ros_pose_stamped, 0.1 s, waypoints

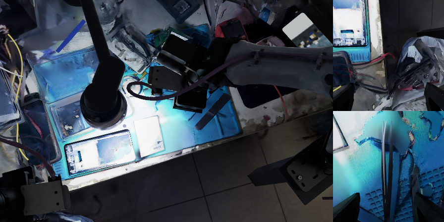R 315 -119 46, 15 18 -97, 74 -67 -1, 56. L 283 261 134, -8 -23 -97, -92 38 -1, 71. Camera 141 52 875, 19 -14 -97, -58 -82 0
right_pose: {position: {x: 0.3146, y: -0.1188, z: 0.0460}, orientation: {x: -0.907, y: -0.404, z: -0.104, w: 0.053}}
right_gripper: {position: 0.0560}
left_pose: {position: {x: 0.2828, y: 0.2608, z: 0.1344}, orientation: {x: 0.550, y: -0.826, z: 0.071, w: 0.099}}
left_gripper: {position: 0.0709}

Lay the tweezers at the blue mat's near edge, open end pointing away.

right_pose: {position: {x: 0.3217, y: -0.1135, z: 0.0293}, orientation: {x: -0.905, y: -0.404, z: -0.120, w: 0.050}}
right_gripper: {position: 0.0348}
left_pose: {position: {x: 0.2837, y: 0.2608, z: 0.1351}, orientation: {x: 0.548, y: -0.827, z: 0.071, w: 0.100}}
left_gripper: {position: 0.0703}
